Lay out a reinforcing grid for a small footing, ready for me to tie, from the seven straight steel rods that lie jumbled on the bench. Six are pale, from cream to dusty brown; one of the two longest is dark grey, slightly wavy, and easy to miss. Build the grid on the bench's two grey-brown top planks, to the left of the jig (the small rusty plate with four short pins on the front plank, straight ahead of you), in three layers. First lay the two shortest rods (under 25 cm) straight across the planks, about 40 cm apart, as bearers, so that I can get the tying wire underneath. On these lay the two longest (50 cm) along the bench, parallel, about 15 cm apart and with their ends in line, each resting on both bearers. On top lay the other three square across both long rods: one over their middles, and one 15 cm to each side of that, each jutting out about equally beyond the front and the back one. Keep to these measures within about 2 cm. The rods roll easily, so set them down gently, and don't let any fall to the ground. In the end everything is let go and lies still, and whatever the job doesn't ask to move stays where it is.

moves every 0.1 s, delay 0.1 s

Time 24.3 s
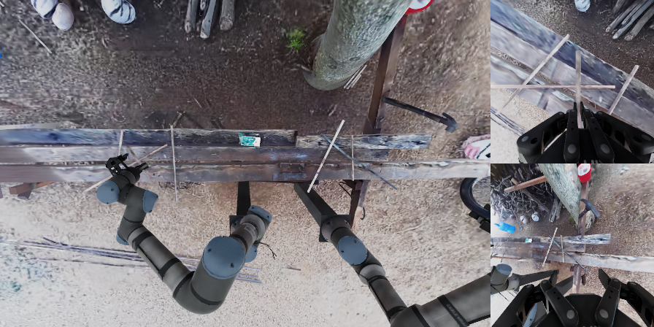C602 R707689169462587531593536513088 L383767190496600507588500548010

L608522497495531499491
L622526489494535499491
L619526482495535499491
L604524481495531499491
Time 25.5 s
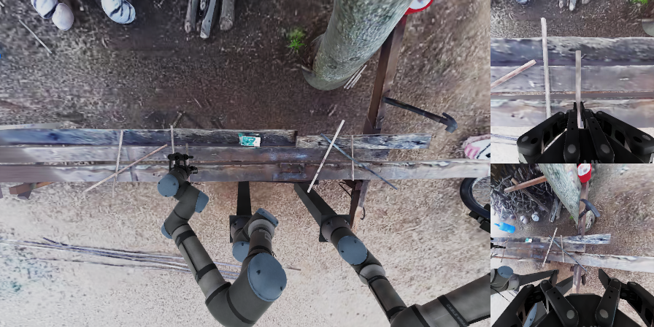C602 R707689169462587531593536513088 L433778187500600500600500500010

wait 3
L499504500
L499509500
L500513500
L500517499
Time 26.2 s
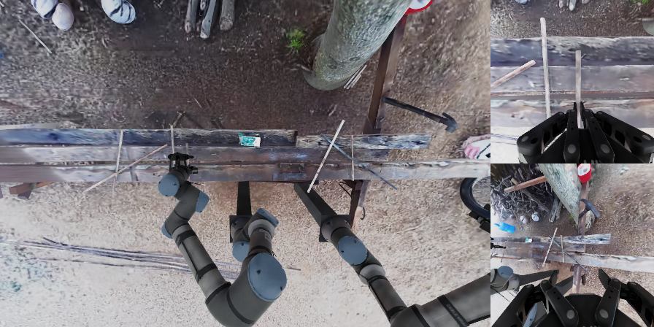C602 R707689169462587531593536513088 L433778187499600500600501499010

L500518499
L500519499
L500517499
L500515500
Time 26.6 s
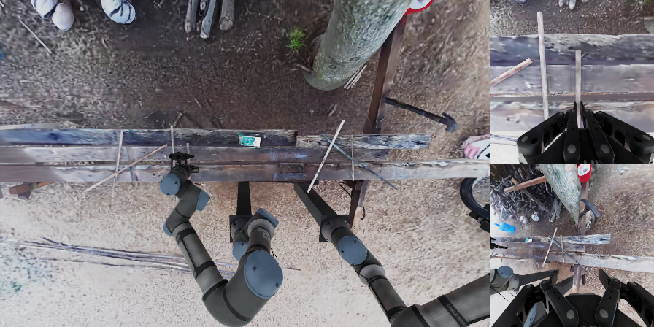C602 R707689169462587531593536513088 L433782187499600500600501499010

L500512500
L500510500
L501508500
L501506499
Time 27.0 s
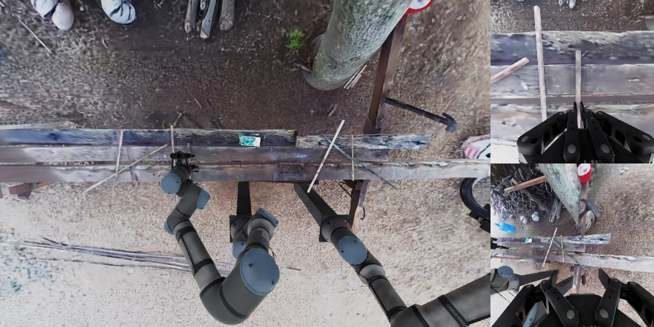C602 R707689169462587531593536513088 L433785187499600500600501499010

L501504499500499499528
L501503499500499499528
L500502500500500499528
L500502500500500499528
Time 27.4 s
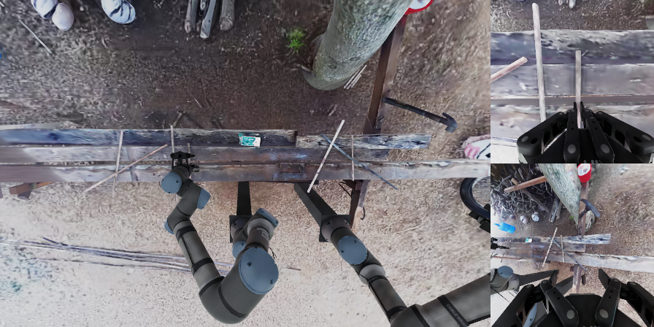C602 R707689169462587531593536513088 L433786187500600500600500500016

L500495500500500500516
L500489500
L500482500500500500510
L499477500500500500509
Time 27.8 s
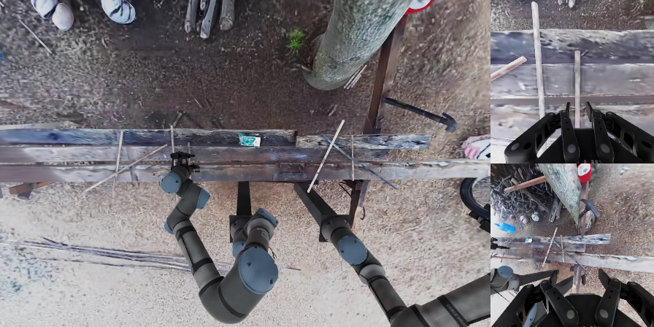C602 R707689169462587531593536513088 L433786186500600500600500500038

L499475500500500500510
L499479500500500500510
L499479500
L499478501
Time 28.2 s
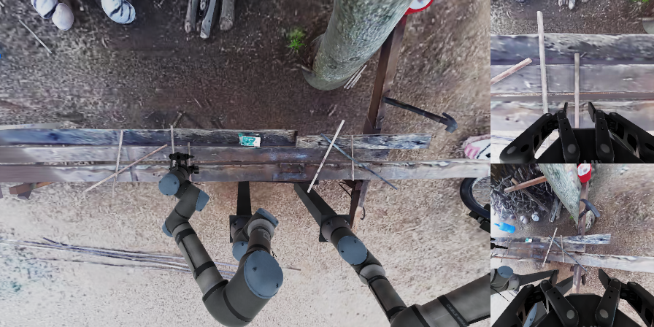C602 R707689169462587531593536513088 L433781186501600500600499500047

L500476501
L500480501
L500485501
L500490501
